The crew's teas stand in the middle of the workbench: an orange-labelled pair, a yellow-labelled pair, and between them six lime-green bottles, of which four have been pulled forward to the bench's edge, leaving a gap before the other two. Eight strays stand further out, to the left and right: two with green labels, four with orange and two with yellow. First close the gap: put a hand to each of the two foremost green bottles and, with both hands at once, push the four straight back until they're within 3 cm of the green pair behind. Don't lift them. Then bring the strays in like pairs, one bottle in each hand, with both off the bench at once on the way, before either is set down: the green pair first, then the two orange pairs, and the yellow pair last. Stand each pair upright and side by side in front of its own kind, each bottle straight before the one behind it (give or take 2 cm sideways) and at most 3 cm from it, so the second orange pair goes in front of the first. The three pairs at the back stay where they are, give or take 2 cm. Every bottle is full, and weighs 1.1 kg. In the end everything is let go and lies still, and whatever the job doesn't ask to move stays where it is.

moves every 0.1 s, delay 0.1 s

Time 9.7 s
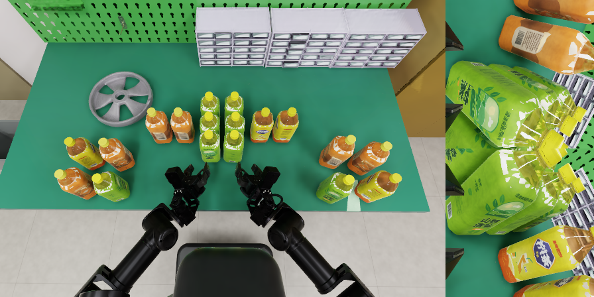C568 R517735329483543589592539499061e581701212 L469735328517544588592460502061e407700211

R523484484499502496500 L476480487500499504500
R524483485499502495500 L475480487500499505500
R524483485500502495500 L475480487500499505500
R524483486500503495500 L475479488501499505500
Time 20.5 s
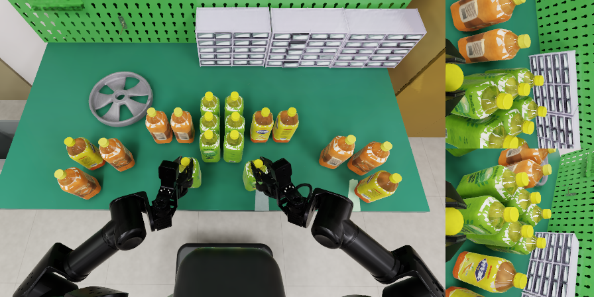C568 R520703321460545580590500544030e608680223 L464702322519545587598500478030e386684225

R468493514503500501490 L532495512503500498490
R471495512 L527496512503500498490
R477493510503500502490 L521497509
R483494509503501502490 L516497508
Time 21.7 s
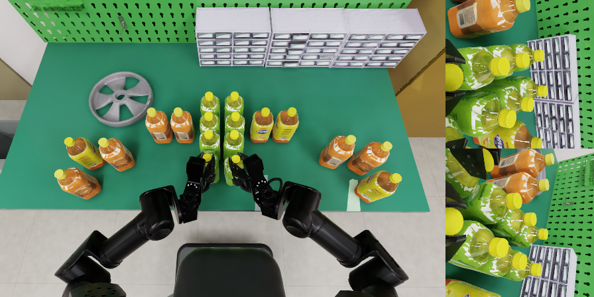C568 R503708327459543581589500545030e594690232 L481707327520543588597500478030e400694232

R501502501 L501500501
R501502501e497503496
hold
R501501500
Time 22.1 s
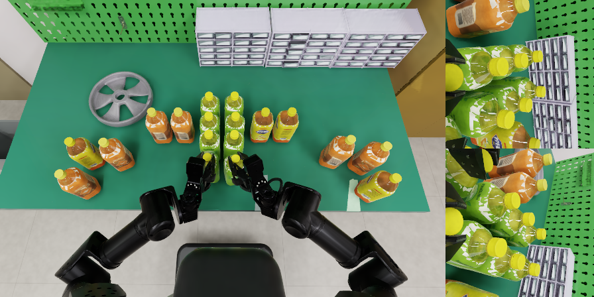C568 R503707327459541581589500545030e594690232 L481707328520542588598499478030e400694232

R501501500
R501501500
R501501500
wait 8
R501501500500501500532 L500499500500500500532
R501500500500501500532 L500499500500500500532
R500499500500500501528 L499498500500500500529
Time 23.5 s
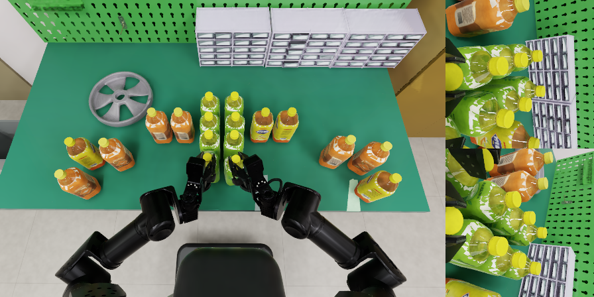C568 R504708327460542581590499544041e593691231 L481707328521542588597499478042e400694232

R498495501500499501511 L498499501500499501511
R500489498 L498493498
R502482496 L498488495
R507473496 L494478494
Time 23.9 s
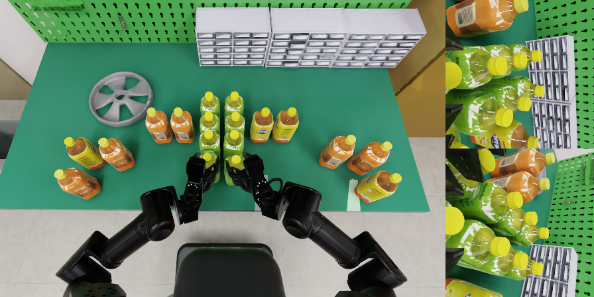C568 R504707326459543581589500545061e594690232 L481705327520542588598499478061e400694232

R512468496 L489473494
R522472502502504500500 L479476501501498501500
R529480506502506500500 L471483506501496501500
R533490508500507500500 L466490509501495501500
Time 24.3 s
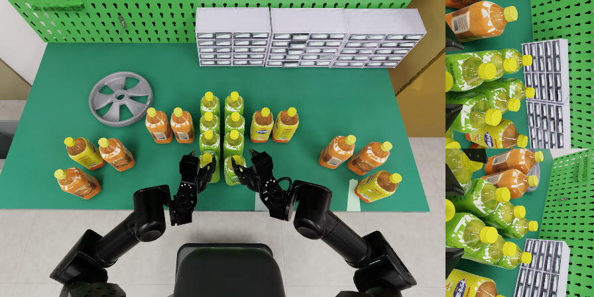C568 R510697325462542582591500543061e598688232 L477696325520542588598498479061e397692233

R534493509500507500500 L466495509500494501500
R534495510500508500500 L466498509500494502500
R534497510499509500500 L466499510500493502500
R533498512499509500500 L466500511500493501500
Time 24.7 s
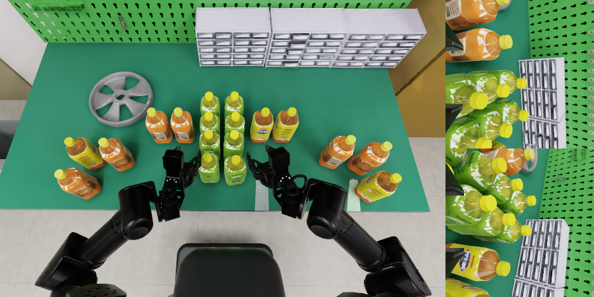C568 R523695328470543585594500533061e602684229 L465694329513542590599498486061e392689231

R533497513500510500500 L466501512500492501500
R534498512500511500500e501501493 L466502513499492501500
R533499511499511500500 L466502513499492501500
R533500510499511501500 L464501511500491501500
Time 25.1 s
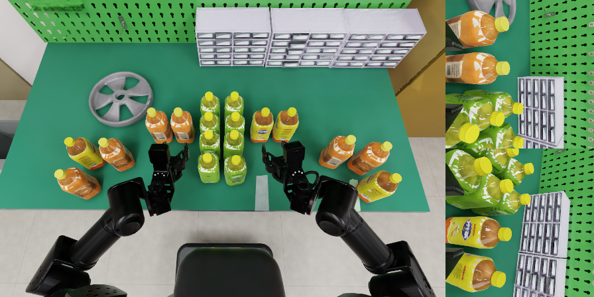C568 R537695333483544588598499519061e604683226 L453693334505542591600498496061e389686229

R533499509499511501500 L465502509500491501500e497499493
R535500506499511500500 L465503506499491501500e497499491
R535498505499511500500 L464502504499491501500
R535499502499511501500 L464502501499491501500
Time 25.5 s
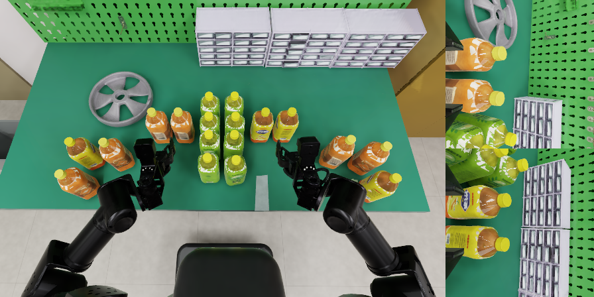C568 R551695336497546589600499504061e605683224 L440693337494542591600498507061e387685226

R535499501500511501500 L463502499500491501500
R535500499499511500500 L464502497500492501500
R535500498499511500500 L464503495499492502500
R535499497499511500500 L464502493499492502500
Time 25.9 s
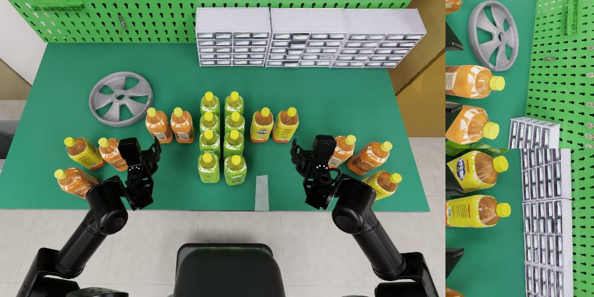C568 R565695336510547588599500489061e607682221 L427693337484542590598498518061e384683222

R535500496499511501500 L465502493499492501500
R535500495500510501500 L466502492499492501500
R535500495499510500500 L466501491500492501500
R535501494499509500500 L466501490500493501500
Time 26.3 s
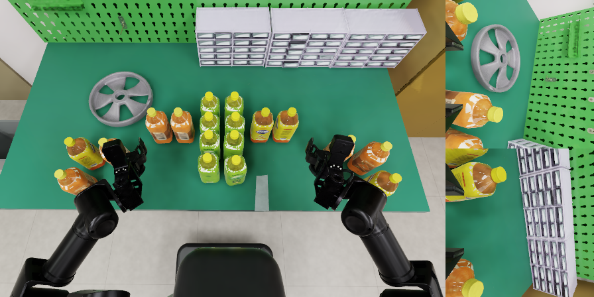C568 R578695335523548585597500474061e609681217 L414693334475542587596498529061e381681216

R535499495500508501500 L466501490499494501500
R532500494499507501500e501500488 L469501491499495501500
R527500495499506500500e500501491 L473501493499496501500e499498486
R522499496500505500500 L478502494499497501500e501500488
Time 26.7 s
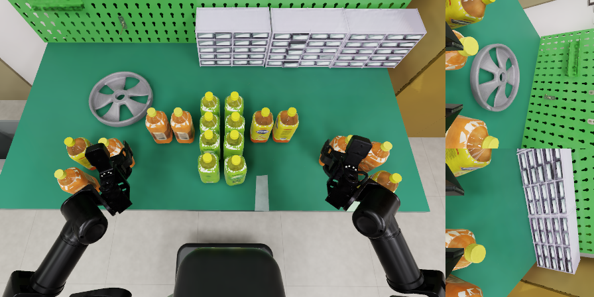C568 R591695332531549581593500464061e610680213 L402693331468542585593498536061e379678210

R513500497 L486502496
R510500498 L488502496
R510500498 L488501496500498501500
R511499498500501501500 L487501497
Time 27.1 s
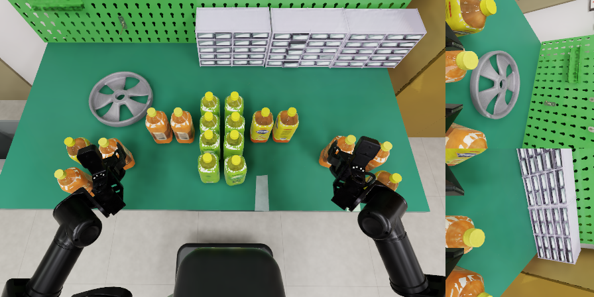C568 R597695331534549580592499461061e611680211 L397693330466542584593498538061e379678207

R509499499 L490501497
R508499499500501500500 L490501497
R507499499 L491501497
R507500499500501500500 L491501498
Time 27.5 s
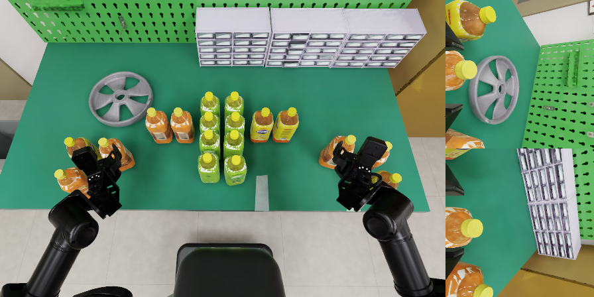C568 R601695331535550579592499460061e612678209 L394693329465542584592498539061e378677205

R506499499 L492501498
R503499499 L494501499
L496501499
L498501499
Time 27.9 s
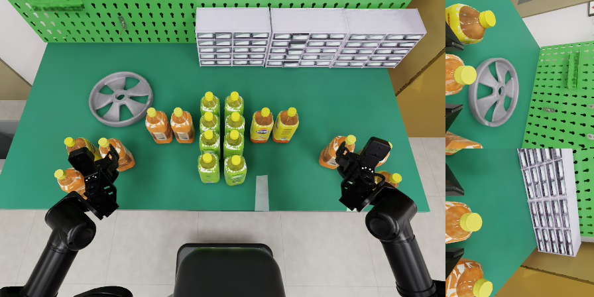C568 R603695330536550579591499459061e612678209 L392694328465542584592498539061e378677204

L498501500
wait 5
R502504505501501500500 L498504504
R505508510501502500500 L496507509
R506514515500503501500 L494512515
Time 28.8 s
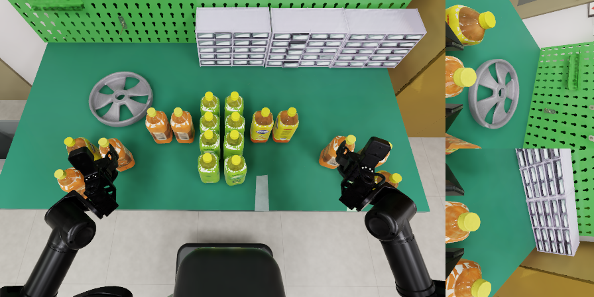C568 R603695331536549579591500459061e611678209 L391695329465542584592499539061e378677205

R507515518500504501500 L493514518
R507514518500504500500 L493515517
R505512516 L494512515
R504510514500502501500 L495509513
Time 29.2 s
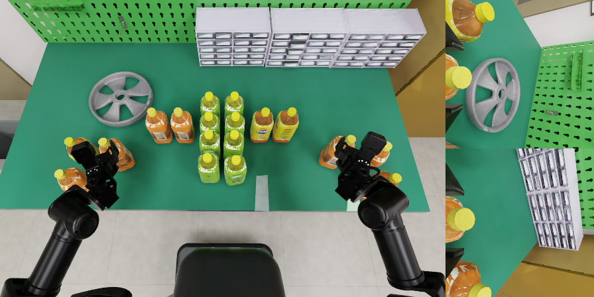C568 R607701338540549577589500454061e609681214 L388700335465542584592500539061e379678209

R502506508 L498505508
R501504506 L499504506
R502504507 L499505506
R503505507 L498505506
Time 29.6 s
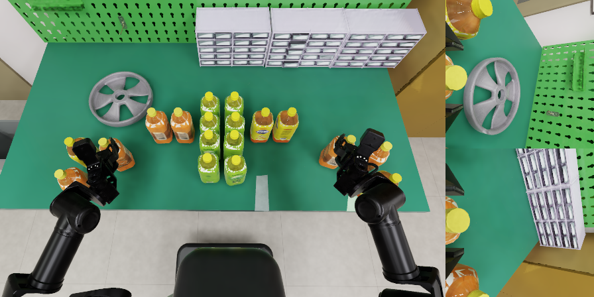C568 R608704341541549577588500453061e608682217 L387703339465542584592500539061e379679211

R502505506 L498505506
R502505506 L498504506
R501505506 L499505506
R501503505 L499504505
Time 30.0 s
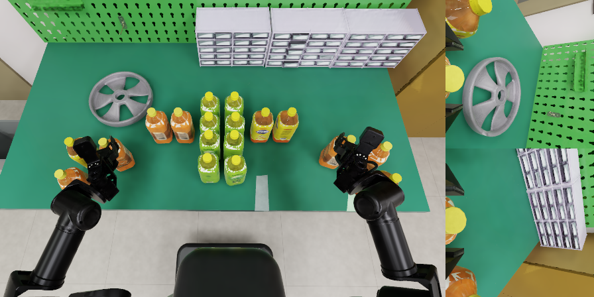C568 R609706343541549577588500453061e607682219 L386704341465542584592500539061e380679213

R500502503 L500502502
hold
hold
hold
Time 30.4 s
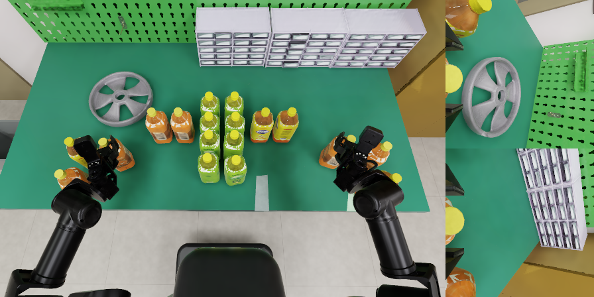C568 R609706344541549577588500453061e607683219 L385705342465542584592500539061e380680214

hold
R500500501500500500460 L501500500500499499460
R500500500500500500460 L501500500500499500460
R500500500500500500460 L501500500500500500460
R500500500500500500467 L501500500500500500467
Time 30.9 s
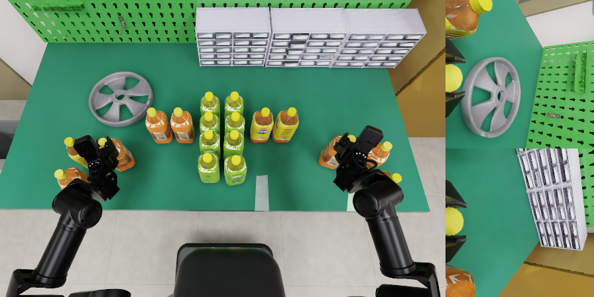C568 R609706344541549577588501453031e607683219 L385705342464542583592499540032e380680214

R500500500500500500469 L500500500500500500469
R500500500500500500469 L500500500500500500469
R500500500500500500469 L500500500500500500469
R500495500 L500495500
R500490500 L500490500
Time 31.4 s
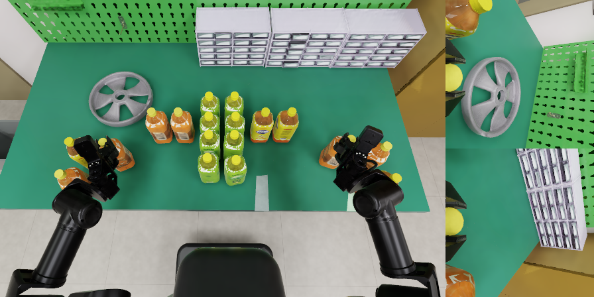C568 R609706344541549577588500453031e607683220 L386705342464542583592499540031e380680214

R500482500 L500482501
R502474502 L499474502
R493471499 L501474504
R483471496504500498490 L502476506504499501490
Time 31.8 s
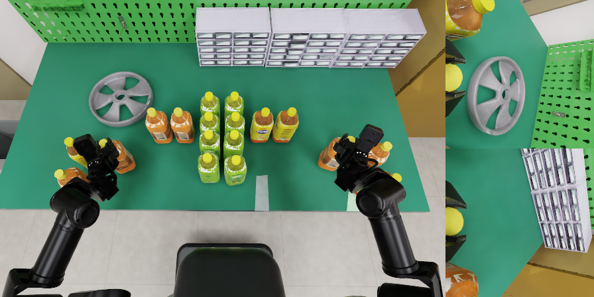C568 R608704343540552575588499453031e608682220 L387703341465545582592500539031e379679214

R470480492503496499490 L506482506503500501490
R467488489502494500490 L509484506
R469492488502495500490 L509484506503500500490
R470492487502494500490 L507485506503501500490
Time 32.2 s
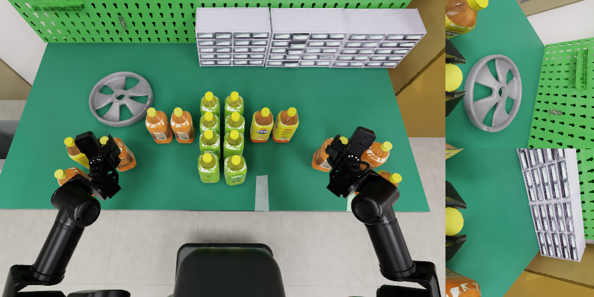C568 R597699339536551578591499458031e607683219 L390700341465545582592500539031e379679216

R468492486502493500490 L507486505503502500490
R469493486502493500490 L506486505503503501490
R470493486502493499490 L506486505503503501490
R469493486501492499490 L504486505503503501490
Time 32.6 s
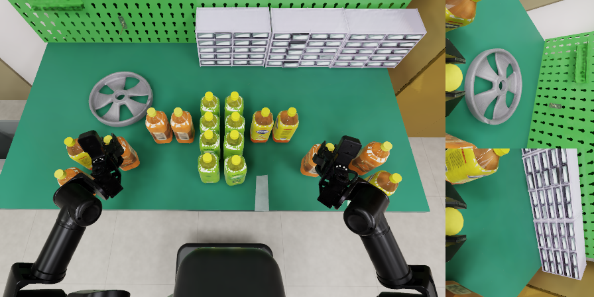C568 R584699333528551581594500467031e607684215 L393700342468545583593500536031e380679217

R470493487502492500490 L504487505503503500490
R470492487502491500490e498503492 L504488504503503500490
R468493486502490500490 L503489504503503501490
R469492487502491500490 L502488504503503501490
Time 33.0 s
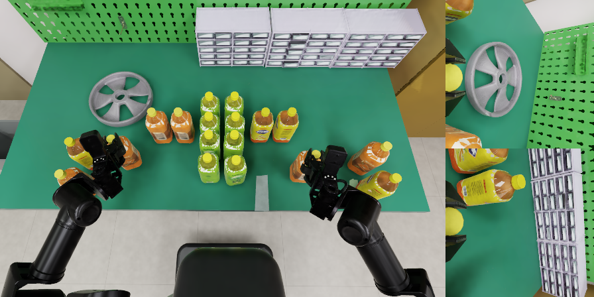C568 R571699327518551584598500479031e606684212 L396699342472545585595499532031e379678217

R470492487502491500490 L502488504503503501490
R468493486502490500490 L503488504503503501490
R469493486502490500490 L501487504503503501490
R469494486502489500490 L501487505503503501490
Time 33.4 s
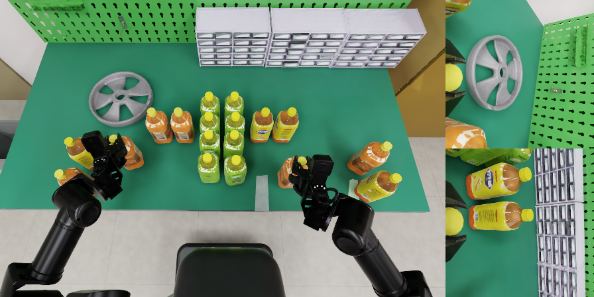C568 R558699321506551586600500493031e606684210 L398700343477545586596499527031e378677217

R468493486502488500490 L501487505503503501490
R469493486502489500490 L501487505503503501490
R469493485502489500490 L501488504503503501490
R468494484502488500490 L501487504503503501490
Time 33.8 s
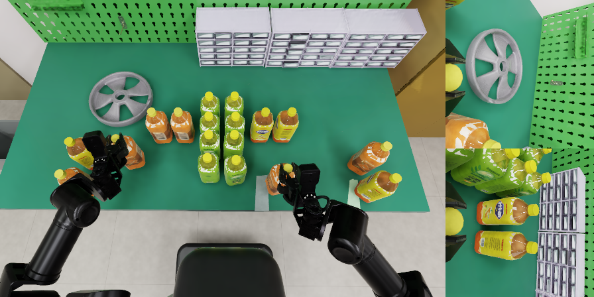C568 R545699314492551586600500509031e607684209 L400700343481545587598499522031e377676217

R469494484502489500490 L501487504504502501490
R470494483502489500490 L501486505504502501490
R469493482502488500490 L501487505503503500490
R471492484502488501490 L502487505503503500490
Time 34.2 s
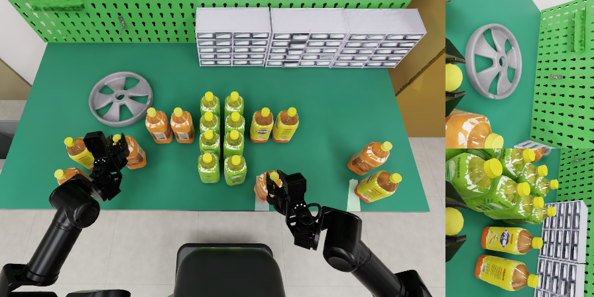C568 R533699307478551583597500525031e608683209 L401699343485544588598499517031e377675216

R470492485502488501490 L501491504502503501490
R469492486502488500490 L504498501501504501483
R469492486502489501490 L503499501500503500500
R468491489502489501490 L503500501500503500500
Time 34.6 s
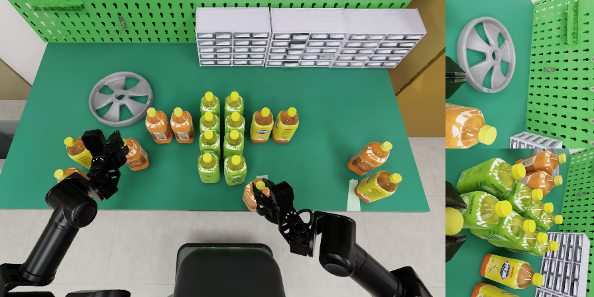C568 R521700300464552578591500542031e608683211 L403696344489542590599499512000e376674216

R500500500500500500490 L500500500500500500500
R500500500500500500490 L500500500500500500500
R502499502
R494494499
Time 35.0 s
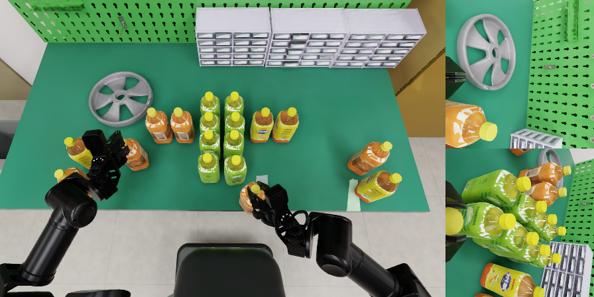C568 R518701298461553575589500546031e607684212 L404696345491542590599499511000e376674216

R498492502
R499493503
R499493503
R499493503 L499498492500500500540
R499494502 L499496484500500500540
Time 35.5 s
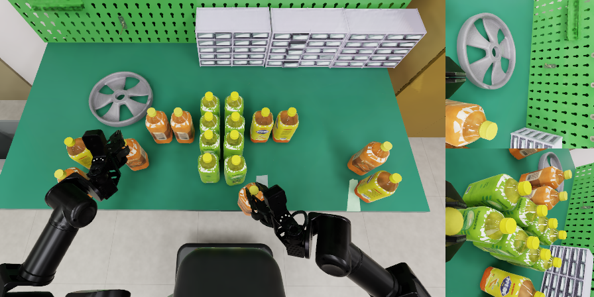C568 R517701297460553575588500547031e607684212 L404696344491542590599498510004e375673215

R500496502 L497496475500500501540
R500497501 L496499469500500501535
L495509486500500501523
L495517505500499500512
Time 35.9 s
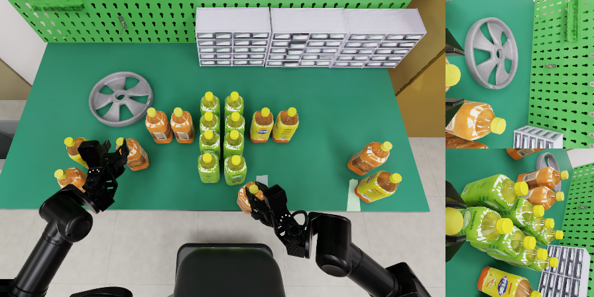C568 R517700298460552576588500547031e607684213 L403695336492542590600499510054e374672208

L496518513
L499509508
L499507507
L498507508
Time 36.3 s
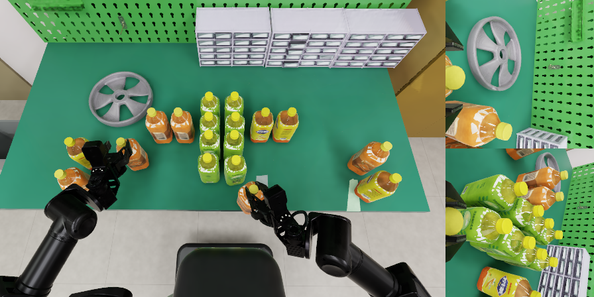C568 R517700298460552576588500547031e607684213 L403701338491542590599499510061e375673210

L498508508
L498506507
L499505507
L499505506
